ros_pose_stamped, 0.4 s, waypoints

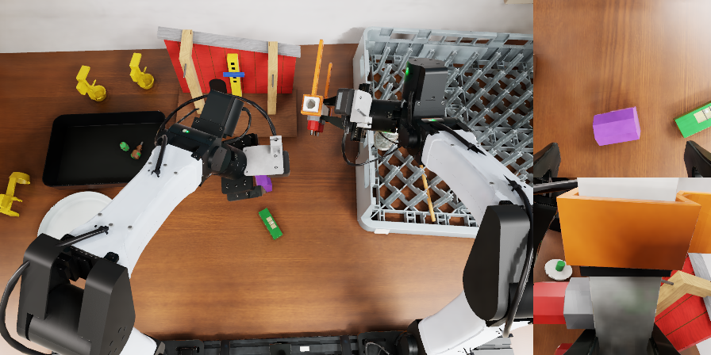R 437 -88 201, 32 91 -26, 87 -17 47, 24. L 344 32 116, 14 -48 -86, -99 -4 -14, 75. Camera 70 27 792, 36 -1 -93, -4 -100 0
right_pose: {position: {x: 0.4366, y: -0.0877, z: 0.2015}, orientation: {x: -0.513, y: -0.607, z: -0.567, w: 0.215}}
right_gripper: {position: 0.0243}
left_pose: {position: {x: 0.3437, y: 0.0319, z: 0.1160}, orientation: {x: 0.683, y: -0.683, z: 0.228, w: 0.126}}
left_gripper: {position: 0.0748}

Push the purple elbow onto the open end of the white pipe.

right_pose: {position: {x: 0.4489, y: -0.0974, z: 0.2015}, orientation: {x: -0.475, y: -0.635, z: -0.586, w: 0.169}}
right_gripper: {position: 0.0119}
left_pose: {position: {x: 0.3577, y: 0.0405, z: 0.0971}, orientation: {x: 0.750, y: -0.631, z: 0.167, w: 0.104}}
left_gripper: {position: 0.0756}
